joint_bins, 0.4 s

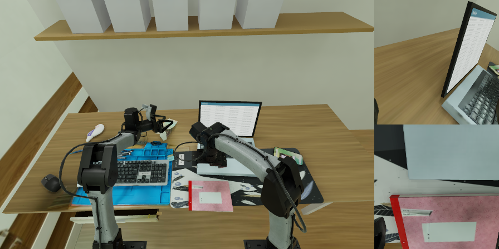R joints 38 113 100 -75 1 40, 306 -65 119, 4 1 -100, -4 -100 -2, 98. L joints -2 124 85 21 58 -11, 544 132 170, 47 -87 -17, -75 -49 44, 98. Camera -51 12 806, 66 1 -75, -1 -100 -2

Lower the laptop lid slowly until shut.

126 130 131 125 127 126 255 114 155 171 120 127 129 255
